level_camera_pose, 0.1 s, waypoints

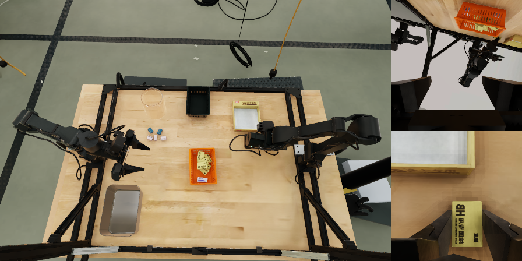R 306 993 389, 1 89 45, 100 -2 2, 26. L -181 808 242, 96 21 -17, 12 25 96, 80. Camera 1009, 0 92 40, 100 0 0
R576748347501589545600498502026 L455702310596521483512525596080

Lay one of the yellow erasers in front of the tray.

R576747347501589545600498502032 L455702310596522484510525596080
